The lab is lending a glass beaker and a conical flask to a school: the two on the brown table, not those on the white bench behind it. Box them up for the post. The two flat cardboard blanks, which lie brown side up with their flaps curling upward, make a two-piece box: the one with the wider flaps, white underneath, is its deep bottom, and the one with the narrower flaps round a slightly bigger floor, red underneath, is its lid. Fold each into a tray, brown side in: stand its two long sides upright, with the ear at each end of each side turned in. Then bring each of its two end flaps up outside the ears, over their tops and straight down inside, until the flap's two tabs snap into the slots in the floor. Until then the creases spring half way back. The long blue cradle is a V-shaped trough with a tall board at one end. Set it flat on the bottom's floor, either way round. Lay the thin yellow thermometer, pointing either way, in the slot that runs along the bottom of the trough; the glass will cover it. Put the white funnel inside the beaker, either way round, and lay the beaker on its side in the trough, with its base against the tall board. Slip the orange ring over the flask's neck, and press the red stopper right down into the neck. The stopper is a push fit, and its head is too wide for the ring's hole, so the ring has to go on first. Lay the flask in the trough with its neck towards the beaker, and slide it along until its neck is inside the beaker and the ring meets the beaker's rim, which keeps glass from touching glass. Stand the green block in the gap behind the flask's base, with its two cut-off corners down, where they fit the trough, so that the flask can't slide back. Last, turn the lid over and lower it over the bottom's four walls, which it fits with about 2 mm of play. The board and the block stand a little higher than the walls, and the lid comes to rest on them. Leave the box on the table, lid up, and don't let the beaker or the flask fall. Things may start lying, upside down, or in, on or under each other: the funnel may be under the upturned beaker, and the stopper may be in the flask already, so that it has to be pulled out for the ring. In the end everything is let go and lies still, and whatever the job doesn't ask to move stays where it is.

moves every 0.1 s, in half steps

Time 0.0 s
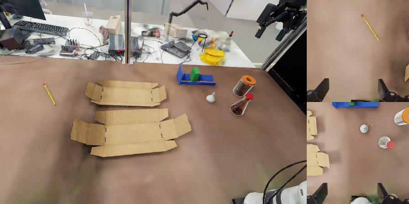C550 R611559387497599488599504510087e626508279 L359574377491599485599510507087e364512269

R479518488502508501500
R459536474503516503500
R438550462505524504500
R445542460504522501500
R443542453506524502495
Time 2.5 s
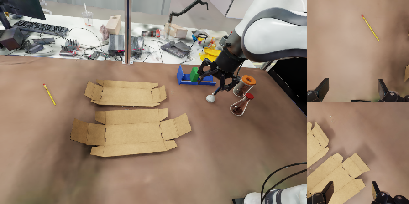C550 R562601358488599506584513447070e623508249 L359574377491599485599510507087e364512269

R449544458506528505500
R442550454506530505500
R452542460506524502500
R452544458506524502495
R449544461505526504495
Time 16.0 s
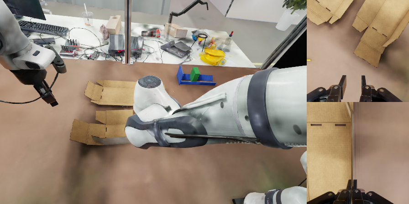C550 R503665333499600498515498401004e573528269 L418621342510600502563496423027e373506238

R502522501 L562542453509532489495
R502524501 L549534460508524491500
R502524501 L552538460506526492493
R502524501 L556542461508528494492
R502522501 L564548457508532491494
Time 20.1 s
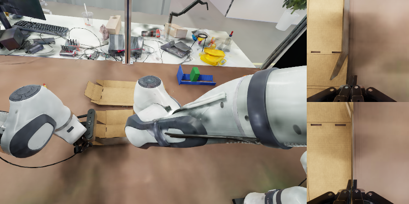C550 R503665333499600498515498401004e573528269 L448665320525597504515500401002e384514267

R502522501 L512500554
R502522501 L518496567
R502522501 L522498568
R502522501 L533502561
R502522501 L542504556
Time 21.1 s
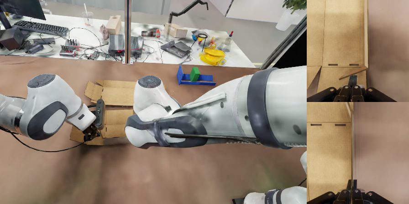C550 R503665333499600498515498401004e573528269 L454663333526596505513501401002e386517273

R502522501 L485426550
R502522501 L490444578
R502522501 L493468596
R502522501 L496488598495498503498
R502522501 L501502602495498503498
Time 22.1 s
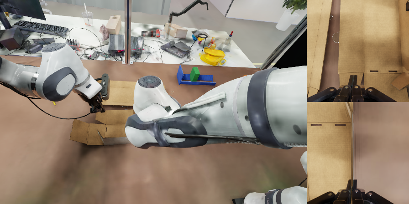C550 R503665333499600498515498401004e573528269 L455656363527596506514502401002e385522282

R502522501 L505510613495498503498
R502522501 L504510615496500505498
R502522501 L502510613495500506498
R502522501 L500532578495500506498
R502522501 L497554544496498505498
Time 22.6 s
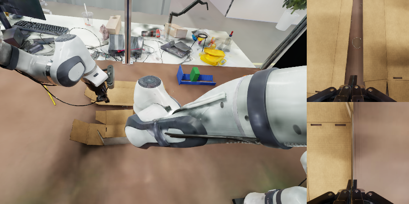C550 R503665333499600498515498401004e573528269 L457658378528596505514501401002e386530292

R502522501 L494572516496498505498
R502522501 L495580503496498505498
R502522501 L496580502
R502522501 L499578502
R502522501 L499552507
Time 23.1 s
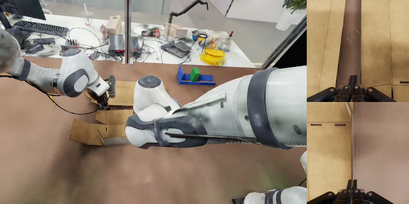C550 R503665333499600498515498401004e573528269 L456673377527596503514499401002e388536297

R502522501 L498528512
R502522501 L502512488
R502522501 L503504468
R502522501 L503502468
R502522501 L502490460
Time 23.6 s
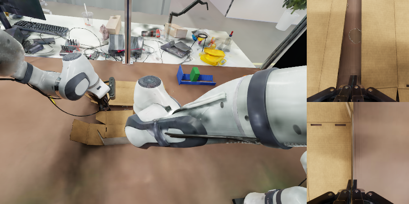C550 R503665333499600498515498401004e573528269 L457675377527596505515501401002e389538298

R502522501 L502476450496500505498
R502522501 L504464439496500505498
R502522501 L505452429495500506498
R500522503 L501460433495500506498
R500522503 L495472444493500505498
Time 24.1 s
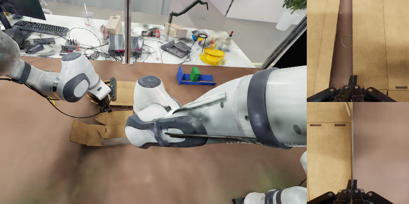C550 R503665332499600497515498401004e573528269 L460671372528596505513502401002e389535296

R500522503 L485482464495498506498
R500522503 L478484482496496505498
R500522503 L476484491496496505498
R500522503 L479484493496496505498
R500522503 L481484495498496506498
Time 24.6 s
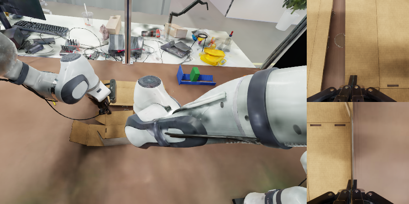C550 R503665332499600497515498401004e573528269 L459670369527596504514500401002e389533294

R500522503 L485488496
R500522503 L490492497
R500522503 L494498498
R500522503 L497504500
R500522503 L499506502
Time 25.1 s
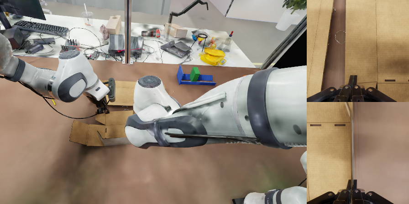C550 R503665332499600497515498401004e573528269 L457668368525597504515500401002e388531292

R500522503 L502506501
R500522503 L503504503
R500522503 L506504502
R500522503 L506504502
R500522503 L505504504
R500522503 L505502504
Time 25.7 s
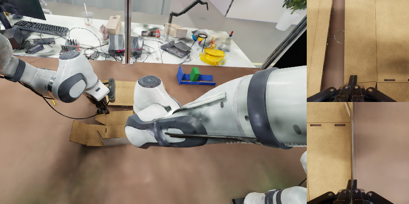C550 R503665332499600497515498401004e573528269 L457668368525597504514500401002e388531292

R500522503 L503502505
R500522503 L503502505
R500522503 L503502505
R500522503 L503502505
R500522503 L503502505
R500522503 L505502504
R500522503 L505502504
R500522503 L505502504
R500522503 L503502503
R500522503
R500522503
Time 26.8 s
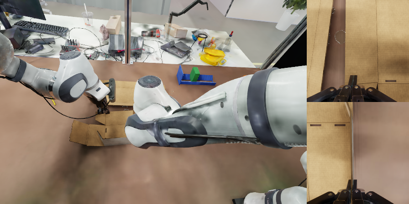C550 R503665332499600497515498401004e573528269 L457669368525597504515500401002e388531293

R500522503
R500522503
R500522503
R500522503
R500522503
R500522503 L473498514
R500522503 L447498526
R500522503 L436498530
R500522503 L420500512
R500522503 L415500484
R500522503 L429500467498506499498
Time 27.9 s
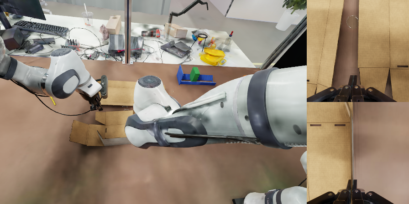C550 R503665332499600497515498401004e573528269 L446670373524597504517500401002e384531294

R500522503 L433496442500506497498
R500522503 L433490427500506497498
R500522503507500498496 L457490410
R500522503507500498496 L479494397
R501522506507502498496e485514490 L493494411
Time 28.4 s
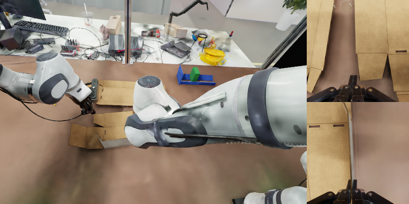C550 R503665332500600497516497401004e573528269 L439671367525597506516501401002e379528292

R499522507508502499496 L499494426
R499522507508502499496 L516494433496504499498
R499522507508502499496 L531492437496504499498
R499522507508502499496 L540484432493504499498
R498522509508502499496 L547478427493502499498
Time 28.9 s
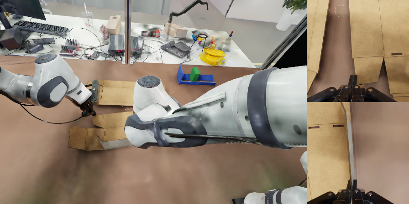C550 R503666332500600497516497401004e573528269 L442670363526596506515502401002e380526290

R498522509508502499496 L539476431493502499498
R498522509508502499496 L521472450
R498522509508502499496 L504472464
R498522509508502499496 L497474469
R498522509508502499496 L498476467
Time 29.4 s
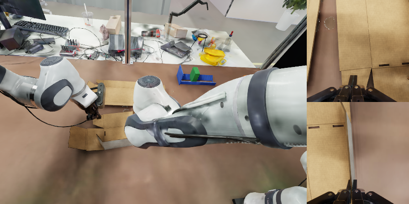C550 R503666332500600497516497401004e573528269 L449668359526596505514502401002e382525288

R498522509508502499496 L498478467
R498522509508502499496 L496482471
R498522509508502499496 L492484472
R498522509508502499496 L488486474
R498522509508502499496 L488486474
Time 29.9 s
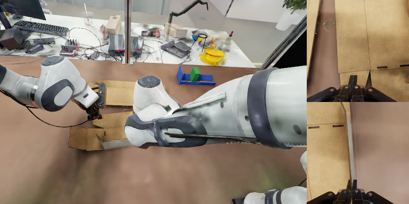C550 R503666332500600497516497401004e573528269 L450667358526596505514501401002e383524287

R498522509508502499496 L488486474
R498522509508502499496 L488486477
R498522509508502499496 L491488482
R498522509508502499496 L493492489
R498522509508502499496 L497498497
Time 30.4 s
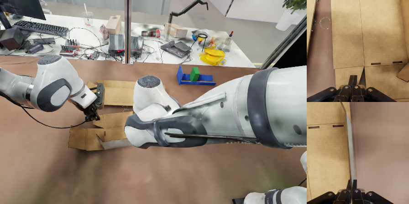C550 R503666332500600497516497401004e573528269 L448665354526597504515500401002e382522284

R498522509508502499496
R498522509508502499496 L502504504
R498522509508502499496 L502504504
R498522509508502499496 L502504504
R498522509508502499496 L502506504
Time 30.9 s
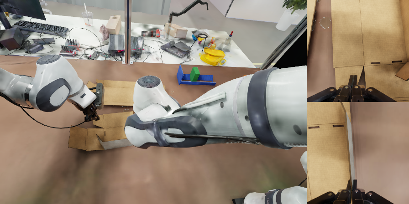C550 R503666332500600497516497401004e573528269 L448664354526597504515500401002e382522284

R498522509508502499496 L502506504
R498522509508502499496 L503506503
R498522509508502499496 L503506503
R498522509508502499496 L503506503
R498522509508502499496 L505504504
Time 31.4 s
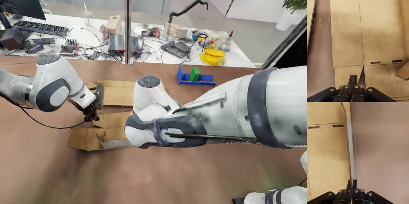C550 R503666332500600497516497401004e573528269 L448665354526597503514500401002e382522284

R498522509508502499496 L503502505
R498522509508502499496 L503500505
R498522509508502499496 L505500507
R498522509508502499496 L505498507
R498522509508502499496 L503500505
R498522509508502499496 L502500504
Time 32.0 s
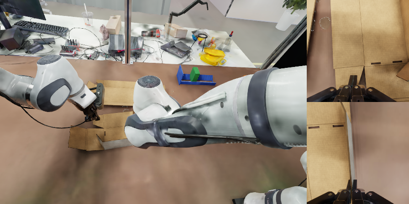C550 R503666332500600497516497401004e573528269 L448665355526597503514500401002e382522284

R498522509508502499496
R498522509508502499496
R498522509508502499496
R498522509508502499496
R499522507508488499496 L498490522
R499524507507472501496 L494478545496500502498
R499524507507458501496 L501484558482498503498
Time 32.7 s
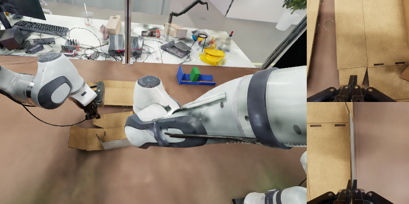C550 R503666332500600496523497403004e573528269 L449663357526596502515499401002e382524286

R499526507507450501496 L508494566468496507498
R499526507507446501496 L515508570457496508498
R501526506508444499496e487512497 L523520573453494510498
R503526505508442499496e488512493 L526528576450492510498
R505526504508440499496 L527534577450492513498
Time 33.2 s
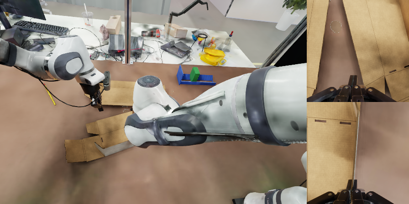C550 R503666332500600496551497414004e573528270 L451662367524594477516473405002e382533296

R505526504508442499496 L521530562464492512498
R505526504508442499496 L516526544480494509498
R506526505508442499496 L511534522491496508498
R509526505508440499496e488510493 L505538504497498510498
R510526503508440499496e489510491 L501540496498498512498
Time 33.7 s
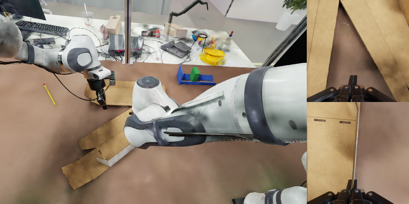C550 R502666332499600496577498436004e573528271 L454668373524591466518462409002e384546306

R512526502508440499496 L498544493500498510498
R512526502508442499496 L498546496501498511498
R512526502508442499496 L496550499502498510498
R512526502508442499496 L496538502504498508498
R513526503508440499496e489510491 L496526507504498508498
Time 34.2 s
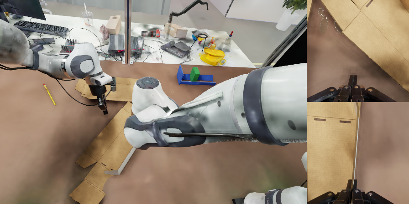C550 R501667331499600497594500465004e573529271 L454675370524590464518460410002e385549307

R514528501507438498496e488510490 L495512509504498508498
R514528501507440498496 L495506509505498509498
R514528501507442498496 L496504502505498509498
R514526501507442498496 L498504493505498509498
R516526500507442498496 L501502483504498508498
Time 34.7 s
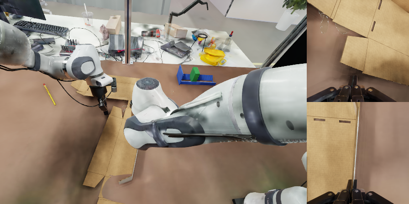C550 R501667331499600497600501498004e572529271 L455676371523591465519461410002e386550307

R516528500507440498496e489508488 L499502476502498507498
R516526503507456498496e489508488 L495502478502498507498
R516526503507470498495 L493500481503498505498
R516526503507482498494 L495486478503498505498
R516526503508488496494 L498474475503498505498
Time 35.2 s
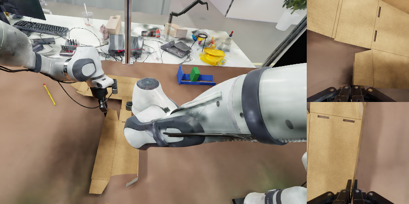C550 R501668331499600497599502517006e572529271 L455677369522591465519461410002e386550307

R516526503508490496494 L497462469503498505498
R516526503508490496494 L498454465503498505498
R516526503508490496494 L499450460502498504498
R516526503508492496494 L499450455
R516526503508492496494e483514473 L498452449
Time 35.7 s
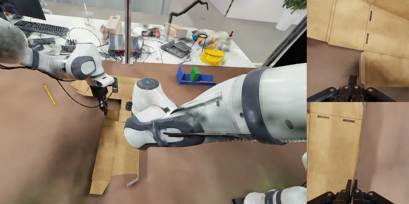C550 R501668331499600496598502518006e572529271 L457671367522592466518462409002e386545305

R516526503508492496494e483514473 L498454446501496506498
R516526503508494496494 L497464453499496504498
R517520504508496496500e488510477 L494474464500496503498
R517520504508496496500e488510477 L476486482517494501498
R517520504508496496500 L461494497533492498498
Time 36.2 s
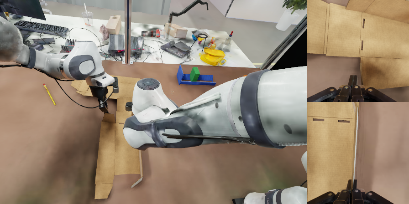C550 R501668331498600496598502519004e572529270 L457668364522593470519466408002e386540301

R517520504508496496496 L448498504544492497498
R517520504508496496496 L432496504548494498498
R517520504508496496496 L422494497550498500498
R517520504508496496496 L417492494551498501498
R517520504508496496496 L413490470537500502498
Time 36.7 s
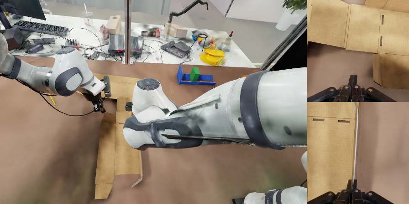C550 R501668331498600497598502520004e572529270 L451670370527596499522493403002e383533296

R517520504508496496496 L413488451522502505498
R517520504508496496496 L418486445509502505498
R517520504508496496496 L439482455505502504498
R517520504508496496496 L452482458
R517520504508496496496 L461484460
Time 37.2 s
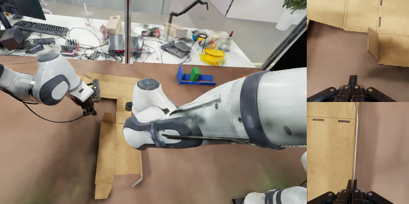C550 R501668331498600497598502520004e572529270 L441671366525597505522499402002e379528292

R517520504508496496496 L463486459
R517520504508496496496 L467486462
R517520504508496496496 L467486465
R517520504508496496496 L468486466
R517520504508498496496 L470486467
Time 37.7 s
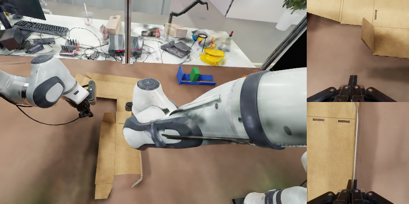C550 R501668331498600497598502520004e572529270 L437671363525597505522499402002e377526290

R517520504508498496496 L471486466
R517520504508498496496 L476486470
R517520504508498496496 L480486473
R517520504508498496496 L484486479
R517520504508496496496 L485486480
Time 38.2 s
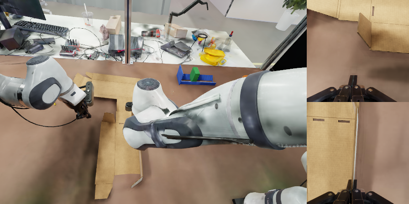C550 R501668331498600497598502520004e572529270 L435670360525597505522499402002e376525289

R517520504508496496496 L488488483
R517520504508496496496 L490490487
R517520504508498496496 L495494493
R517520504508498496496
R517520504508498496496
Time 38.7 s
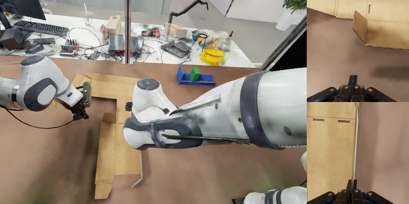C550 R501668331498600497598502520004e572529270 L433668358525597506522500402002e376522286

R517520504508498496496 L502504504
R517520504508498496496 L502506504
R517520504508498496496 L503506505
R517520504508498496496 L505506504
R517520504508498496496 L505506504
R517520504508498496496 L505506504
R517520504508498496496 L505506504
R517520504508498496496 L505504504
R517520504508498496496 L505504504
R517520504508498496496 L505502504
R517520504508498496496 L503500505
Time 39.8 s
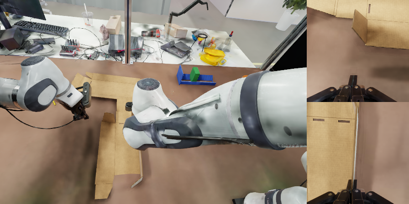C550 R501668331498600497598502520004e572529270 L433669358525597505522500402002e376523287

R517520504508498496496 L503500505
R517520504508498496496
R517520504508498496496
R517520504508498496496
R517520504508498496496
R517520504508498496496
R517510501508500496496 L498470506
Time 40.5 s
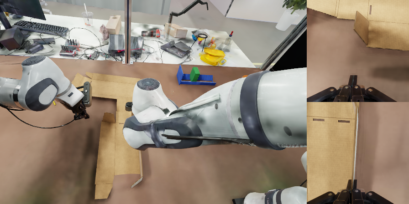C550 R501668331498600497598502520004e572529269 L434669359525597506522500402002e376523287

R514502499508502496496 L497442513
R513498497508502496496 L496428517
R511486496508506496496 L496410523
R508476496507510495496 L499404530496500502498
R508476499507510498496 L498424519
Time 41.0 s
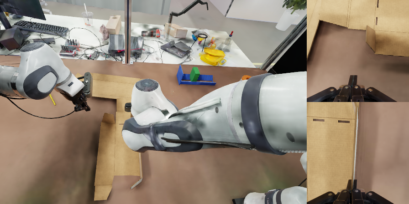C550 R501667330499600497598501519004e572529268 L435658365526596506521501402002e375521284

R509478492507520498496 L514454530483504504498
R510482485507528498496 L528482539472506505498
R511482478507534498496 L538500552468506507498
R515484476506536499496 L545518571467506509498
R516486477506538499496 L551534579467506509498
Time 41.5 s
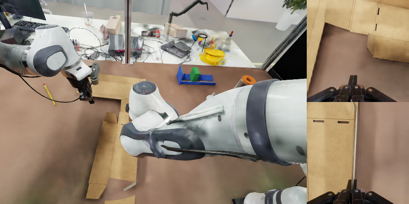C550 R500666326500600498600500504004e572529265 L441653372524597491515487402002e376525289

R517486480504540501496 L556542586464506509498
R514486486504532501496 L544538570472504508498
R514484493504532501496e512490473 L544536573474504510498
R513484497504534501496 L544534575473504511498
R514486499504538501496 L547528578471504513498
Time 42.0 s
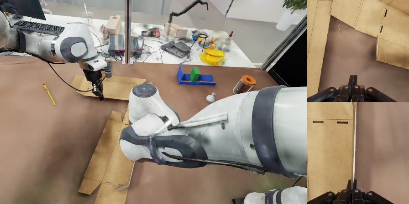C550 R500666324500600498599500486004e572529262 L450658381521594472510470405002e381544305

R514490501504530501496 L538524570478502511498
R513494503506522499496 L527520561488500508498
R513494506504530498496 L513508550495498506498
R512494507504542498496 L500500531496498507498
R511496509504552498496 L495496519498496509498
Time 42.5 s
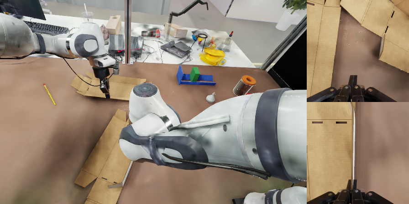C550 R501665323500600497595499470004e572529260 L455662389520591464508462408002e387561312

R508496512506556499496 L494494511500498510498
R506496515506558499496 L492494506500498510498
R505494519507560498496 L492496504500498510498
R502494525507560498496e486518467 L493496502499498507498
R499492530507560498496 L496500502
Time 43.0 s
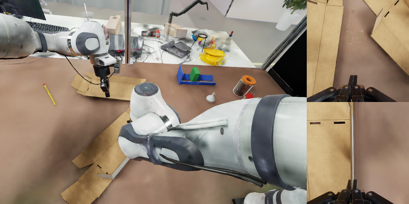C550 R501665324500600497580498440004e571530258 L454661390517592464510462408002e388563312

R495492537507560498496
R493494543507560498496
R492494550507560498496
R491494555507560498496
R491492558507560498496
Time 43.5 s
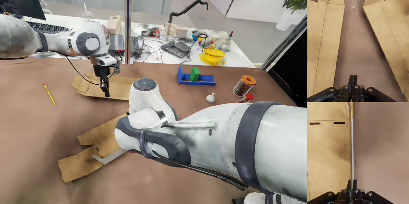C550 R500665329500600497556498417004e567534257 L454661390517592464510462408002e389564312

R492492560507560498496
R492492563507560498496
R492494563505560497496e470540496
R492496560504558498496e468540497
R492498560507556498496
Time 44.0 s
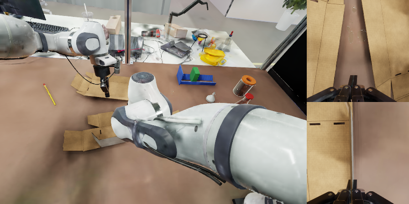C550 R498666336500600497526497403004e563539257 L454661390517592464510462408002e389564312

R493508549507542498496
R496512536507528498496
R498514527506516499496
R499510523506512499496
R501512521506510499496
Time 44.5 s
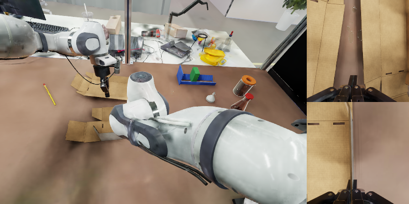C550 R497668339500600497515497401004e560543257 L454661390517592464510462408002e389564312

R501518521506510499496
R501524521506510499496
R501524521506510499496
R501524521506510499496
R502524520506508499496
R502524520508508499496
R502524520508508499496
R502524520508508499496
R502524520508508499496
R502524520508508499496
R502524520508508499496
R502524520508508499496 L493516489503498500498
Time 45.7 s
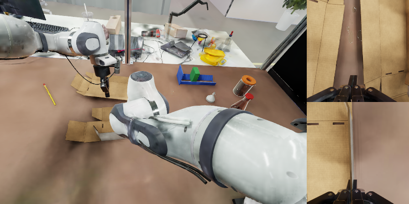C550 R497668339500600497514497401004e560543258 L454661390517592464510462408002e389563312

R502524520508508499496 L487534479504494501498
R502524520508508499496 L480552468504492501498
R502524520508508499496 L475560458504490501498
R502524520508508499496 L476556460504490501498
R502524520508508499496 L481550463504492501498
